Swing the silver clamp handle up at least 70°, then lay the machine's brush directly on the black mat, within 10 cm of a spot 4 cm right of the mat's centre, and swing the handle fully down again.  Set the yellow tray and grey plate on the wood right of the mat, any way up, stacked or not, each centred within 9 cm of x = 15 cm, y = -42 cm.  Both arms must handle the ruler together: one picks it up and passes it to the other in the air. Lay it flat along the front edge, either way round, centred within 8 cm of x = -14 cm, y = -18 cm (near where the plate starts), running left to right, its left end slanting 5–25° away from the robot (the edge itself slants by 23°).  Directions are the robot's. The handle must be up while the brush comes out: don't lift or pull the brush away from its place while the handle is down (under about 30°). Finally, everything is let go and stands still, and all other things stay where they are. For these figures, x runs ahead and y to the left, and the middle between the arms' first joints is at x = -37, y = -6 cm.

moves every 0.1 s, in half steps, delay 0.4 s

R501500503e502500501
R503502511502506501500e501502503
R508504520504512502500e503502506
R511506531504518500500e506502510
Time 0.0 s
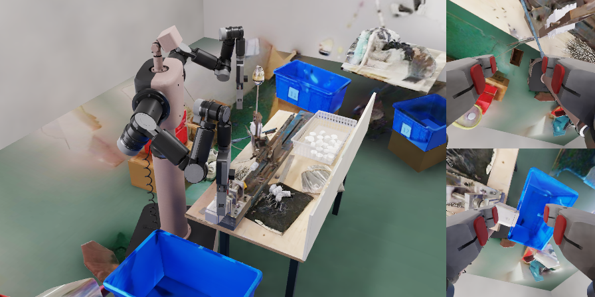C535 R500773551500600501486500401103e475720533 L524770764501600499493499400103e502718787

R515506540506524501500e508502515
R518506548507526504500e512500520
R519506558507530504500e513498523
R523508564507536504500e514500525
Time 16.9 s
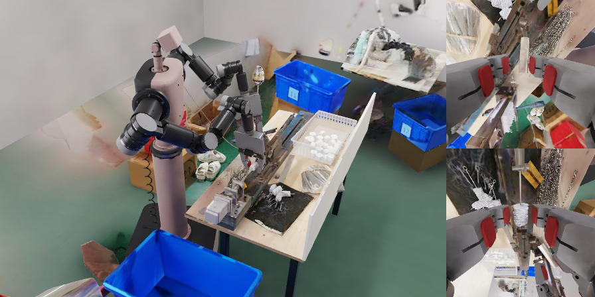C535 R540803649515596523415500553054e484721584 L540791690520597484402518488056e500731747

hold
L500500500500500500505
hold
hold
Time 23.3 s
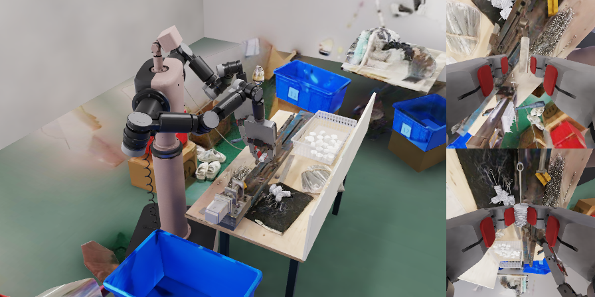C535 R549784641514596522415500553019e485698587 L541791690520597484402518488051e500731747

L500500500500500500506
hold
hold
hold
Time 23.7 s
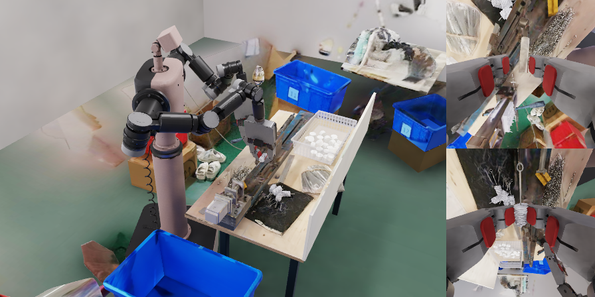C535 R549784641514596522415500553018e485698587 L541791690520597484402518488056e500731747

hold
L500500500500500500507
hold
hold
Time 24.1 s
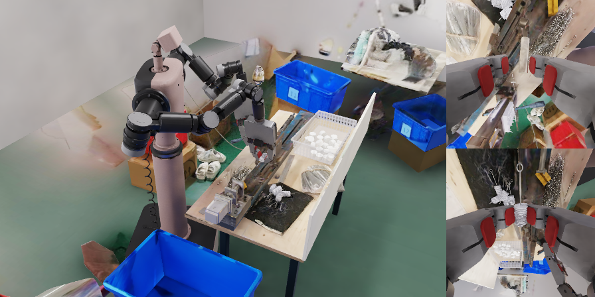C535 R549784641514596522415500553017e485698587 L541791690520597484402518488049e500731747

hold
hold
L500500500500500500505
hold
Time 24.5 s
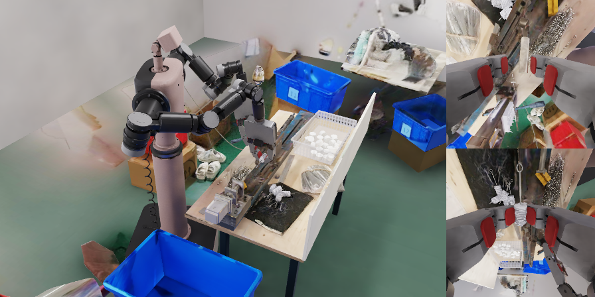C535 R549784641514596522415500553018e485698587 L541791690520597484402518488053e500731747

L498500499500500500505
hold
hold
hold
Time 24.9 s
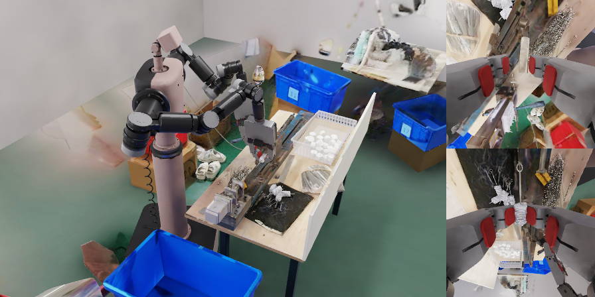C535 R549784641514596522415500553018e485698587 L541791690520597484402518488056e500731747

hold
L500500500500500500507
hold
hold
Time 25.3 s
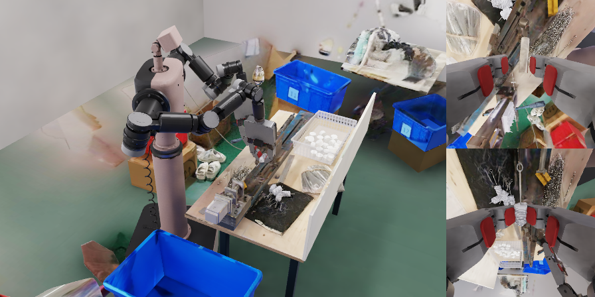C535 R549784641514596522415500553019e485698587 L541791690520597484402518489049e500731747

hold
hold
L500500500500500500505
hold
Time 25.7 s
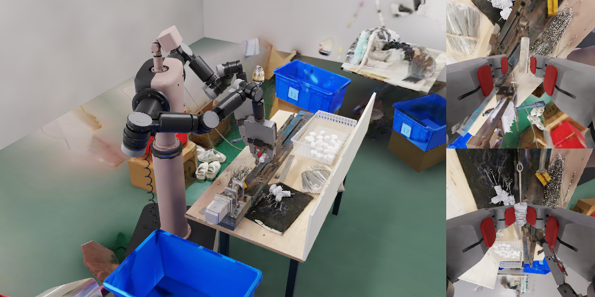C535 R549784641514596522415500553018e485698587 L541791690520597483402518489053e500731747

L500500500500500500505
hold
hold
hold
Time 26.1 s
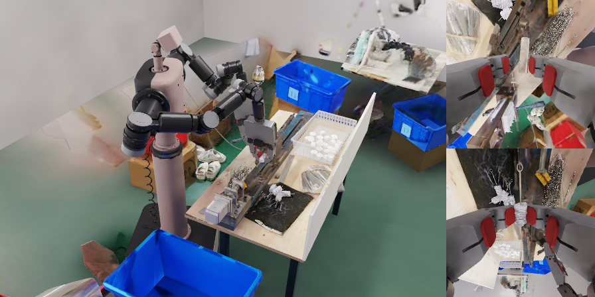C535 R549784641514596522415500553018e485698587 L541791690520597483402518489056e500731747

hold
L500500500500500500507
hold
hold
